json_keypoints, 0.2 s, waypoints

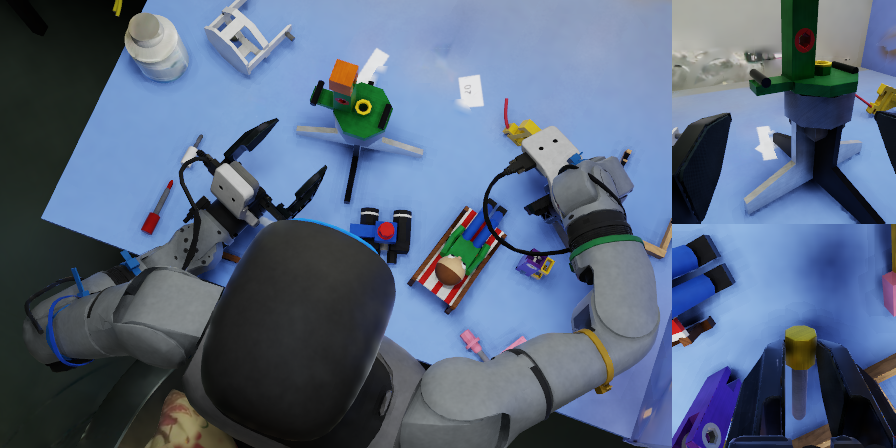R 305 -210 42, 5 6 -100, 76 -65 -1, 17. L 239 119 126, 91 -40 10, -40 -92 0, 81. Camera -14 -32 1008, 20 8 -98, 36 -93 0
{"right": {"points": [299.8, -217.0, 161.2, 291.4, -197.8, 41.6, 319.1, -221.7, 41.4]}, "left": {"points": [129.6, 167.2, 113.3, 218.6, 73.1, 125.6, 259.1, 165.2, 125.6]}}

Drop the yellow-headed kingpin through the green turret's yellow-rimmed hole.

{"right": {"points": [290.6, -205.6, 185.7, 297.9, -174.2, 69.7, 313.5, -186.7, 69.0]}, "left": {"points": [136.2, 170.8, 118.7, 227.6, 78.7, 130.7, 266.0, 172.7, 130.0]}}
